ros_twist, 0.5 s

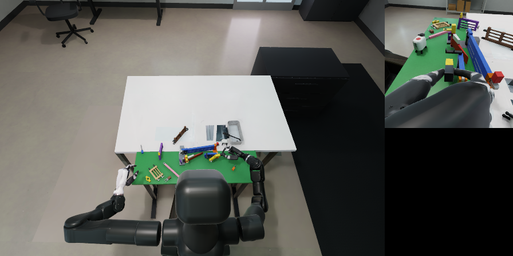R 462 -192 108, -5 93 -38, 100 6 3, 13, tips 3 95 165, 2 130 184, -10 96 122, -27 101 119, -48 106 117. L 359 342 171, 63 -70 -35, 71 32 63, 27, tips -4 101 164, -3 148 172, 7 110 114, 24 113 115, 42 111 114. Camera -88 40 1249, 56 -3 -83, -4 -100 1

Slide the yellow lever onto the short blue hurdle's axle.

right_twist: {linear: {x: 0.001, y: -0.008, z: -0.008}, angular: {x: 0.08, y: 0.01, z: 0.01}}
right_gripper: {position: 0.000}
right_thumb: {thumb_x: 0.000, thumb_y: 0.000, thumb_z: 0.000}
right_index: {index_x: 0.000, index_y: 0.000, index_z: 0.000}
right_middle: {middle_x: 0.000, middle_y: 0.000, middle_z: 0.000}
right_ring: {ring_x: 0.000, ring_y: 0.000, ring_z: 0.000}
right_little: {little_x: 0.000, little_y: 0.000, little_z: 0.000}
left_twist: {linear: {x: 0.000, y: 0.000, z: 0.000}, angular: {x: 0.00, y: 0.00, z: 0.00}}
left_gripper: {position: 0.032}
left_thumb: {thumb_x: 0.000, thumb_y: 0.000, thumb_z: 0.000}
left_index: {index_x: 0.000, index_y: 0.000, index_z: 0.000}
left_middle: {middle_x: 0.000, middle_y: 0.000, middle_z: 0.000}
left_ring: {ring_x: 0.000, ring_y: 0.000, ring_z: 0.000}
left_little: {little_x: 0.000, little_y: 0.000, little_z: 0.000}
